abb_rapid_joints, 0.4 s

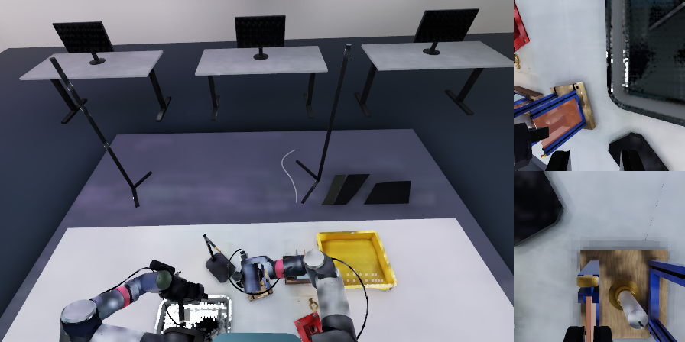R joints -97 -26 87 -93 -55 70 -9, 349 56 132, 28 9 -95, 32 -95 0, 3. L joints -9 105 -20 -123 125 39 -98, 240 244 210, 1 -57 -82, 0 82 -57, 29. Camera -84 -27 1337, 69 3 -73, 1 -100 -3
T_ROB_R: MoveAbsJ [-96.5,-26.3,86.9,-92.6,-54.8,69.7,-8.8], vmax, fine, tool0;
T_ROB_R: g_MoveTo 2.9;
T_ROB_L: MoveAbsJ [-9.1,105.3,-20.0,-123.0,125.3,39.1,-97.5], vmax, fine, tool0;
T_ROB_L: g_MoveTo 29.1;

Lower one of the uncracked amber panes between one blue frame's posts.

T_ROB_R: MoveAbsJ [-96.5,-26.1,86.9,-92.5,-54.7,69.7,-8.9], vmax, fine, tool0;
T_ROB_R: g_MoveTo 20.0;
T_ROB_L: g_MoveTo 29.5;
